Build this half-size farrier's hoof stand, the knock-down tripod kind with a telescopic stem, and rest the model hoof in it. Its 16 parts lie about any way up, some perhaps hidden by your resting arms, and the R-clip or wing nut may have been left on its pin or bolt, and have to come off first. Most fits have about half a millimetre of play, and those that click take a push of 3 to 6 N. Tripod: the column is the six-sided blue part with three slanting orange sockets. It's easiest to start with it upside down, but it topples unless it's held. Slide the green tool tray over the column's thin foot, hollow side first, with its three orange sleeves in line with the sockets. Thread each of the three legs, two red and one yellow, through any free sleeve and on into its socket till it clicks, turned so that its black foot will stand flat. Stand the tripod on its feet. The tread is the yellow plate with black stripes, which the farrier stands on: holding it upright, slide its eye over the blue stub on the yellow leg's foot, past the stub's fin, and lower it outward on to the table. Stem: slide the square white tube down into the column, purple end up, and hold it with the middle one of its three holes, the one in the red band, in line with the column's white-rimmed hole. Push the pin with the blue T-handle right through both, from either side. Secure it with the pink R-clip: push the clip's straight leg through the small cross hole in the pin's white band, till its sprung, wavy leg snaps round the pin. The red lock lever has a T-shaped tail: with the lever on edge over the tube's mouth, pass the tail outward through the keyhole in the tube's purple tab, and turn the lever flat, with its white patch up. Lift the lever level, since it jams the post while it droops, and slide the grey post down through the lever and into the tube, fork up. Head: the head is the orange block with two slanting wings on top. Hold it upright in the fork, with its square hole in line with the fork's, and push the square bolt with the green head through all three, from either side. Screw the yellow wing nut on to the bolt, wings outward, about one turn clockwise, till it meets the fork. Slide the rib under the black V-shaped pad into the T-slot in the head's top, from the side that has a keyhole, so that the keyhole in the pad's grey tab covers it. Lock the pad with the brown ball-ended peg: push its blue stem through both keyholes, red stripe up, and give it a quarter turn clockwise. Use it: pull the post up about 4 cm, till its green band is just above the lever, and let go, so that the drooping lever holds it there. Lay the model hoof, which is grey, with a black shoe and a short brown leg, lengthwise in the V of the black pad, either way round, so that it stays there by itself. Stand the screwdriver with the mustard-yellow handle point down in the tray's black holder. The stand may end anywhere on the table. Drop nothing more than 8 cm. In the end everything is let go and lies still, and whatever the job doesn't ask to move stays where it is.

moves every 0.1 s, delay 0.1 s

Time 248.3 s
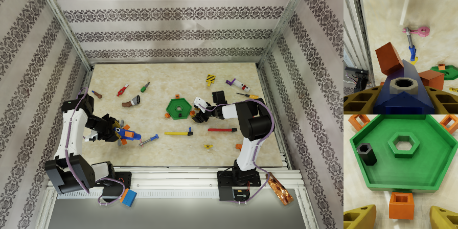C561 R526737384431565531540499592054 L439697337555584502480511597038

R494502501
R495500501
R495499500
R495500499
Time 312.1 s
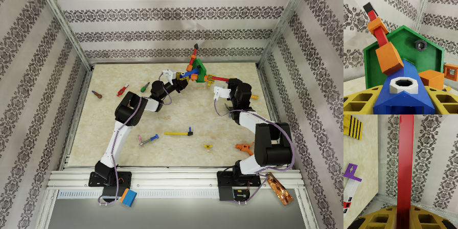C561 R573694407502524597493403524012 L518706426581482555550472418038

R500504499 L501494499
R500504499 L500494499
R500504499 L500494499
R500504499 L500494499
R500504499 L500494499
R500503499 L500494499
R500503499 L500494499
L500494499
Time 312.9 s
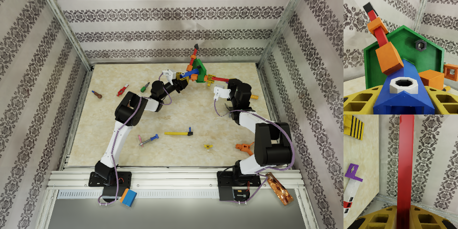C561 R573695407502524597493403524012 L518706426582482555549472418038

L500494499
L500494499
L500495500
L500496500
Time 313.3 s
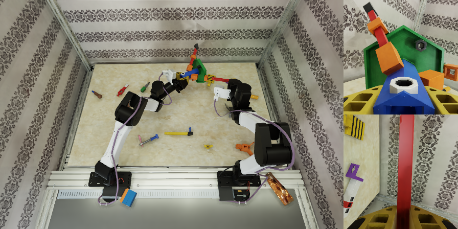C561 R573695407502525597493403525012 L518705426582481555549473417038

L500497500
L500497500
L501497500
L501498500
L500498500
L500498500
L500498500
L500498500
L500498500
L500498500
L500498500
hold
R499501500 L500498500
R498501500499500500490
R497501501498501500490 L500498500
R496501501
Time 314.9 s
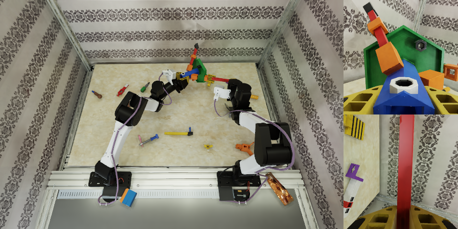C561 R573695407502525597493403525012 L518705426582481555549473417038

R495501502
R496500503
R495499504
R495497505
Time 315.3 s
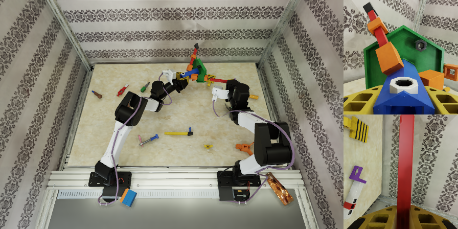C561 R571697407502527596492404527012 L518705426582481555549473417038

R496495505
R498494505
R500492505
R500491505
